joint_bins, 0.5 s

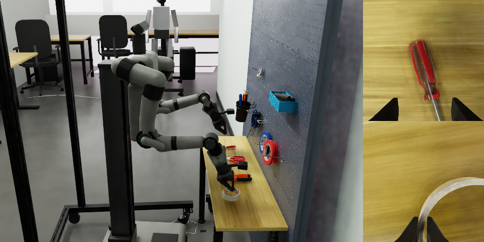R joints 18 4 3 -115 0 73 -1, 469 -218 50, 41 -2 -91, -8 -100 -1, 7. L joints 22 19 16 -130 16 75 -4, 449 307 116, 51 4 -86, 8 -100 0, 39. Torso joints 640. Base. Camera 361 -1696 907, -7 94 -34, 100 8 0

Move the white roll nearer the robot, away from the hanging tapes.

151 130 122 106 128 130 134 0 128 128 128 128 128 128 128 112 128 128 128 128
